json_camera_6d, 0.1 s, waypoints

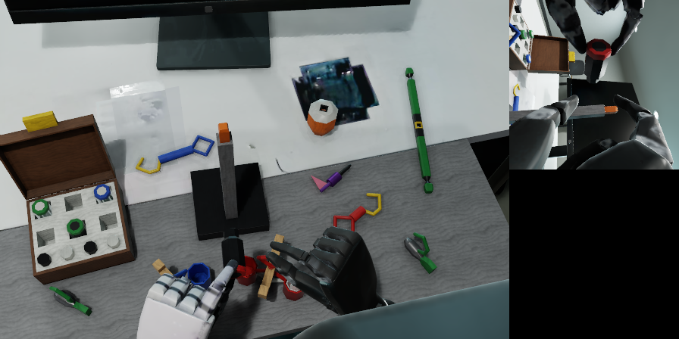R 24 103 674, -89 -45 11, 11 -44 -89, 36, tips 3 86 174, 5 145 186, -7 91 119, -27 92 121, -46 95 119. L -27 121 654, 62 -64 46, 10 -51 -85, 25, tips 14 103 164, 16 153 170, 22 103 108, 41 105 108, 58 110 104. Camera 868, 0 -48 -88
{"right": {"position": [0.024, 0.103, 0.674], "rotation": [-0.450, 0.780, -0.436, 0.109, -0.436, -0.893], "gripper": 0.036, "thumb": [0.003, 0.086, 0.174], "index": [0.005, 0.145, 0.186], "middle": [-0.007, 0.091, 0.119], "ring": [-0.027, 0.092, 0.121], "little": [-0.046, 0.095, 0.119]}, "left": {"position": [-0.027, 0.121, 0.654], "rotation": [-0.779, -0.572, 0.256, 0.097, -0.514, -0.852], "gripper": 0.025, "thumb": [0.014, 0.103, 0.164], "index": [0.016, 0.153, 0.170], "middle": [0.022, 0.103, 0.108], "ring": [0.041, 0.105, 0.108], "little": [0.058, 0.110, 0.104]}}

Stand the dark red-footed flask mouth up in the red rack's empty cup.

{"right": {"position": [0.024, 0.103, 0.673], "rotation": [-0.456, 0.779, -0.430, 0.104, -0.433, -0.895], "gripper": 0.034, "thumb": [0.003, 0.087, 0.173], "index": [0.005, 0.144, 0.186], "middle": [-0.007, 0.091, 0.119], "ring": [-0.027, 0.092, 0.121], "little": [-0.046, 0.095, 0.119]}, "left": {"position": [-0.002, 0.129, 0.655], "rotation": [-0.736, -0.638, 0.228, 0.104, -0.439, -0.893], "gripper": 0.015, "thumb": [0.014, 0.103, 0.164], "index": [0.016, 0.153, 0.170], "middle": [0.022, 0.103, 0.108], "ring": [0.041, 0.105, 0.108], "little": [0.058, 0.110, 0.104]}}
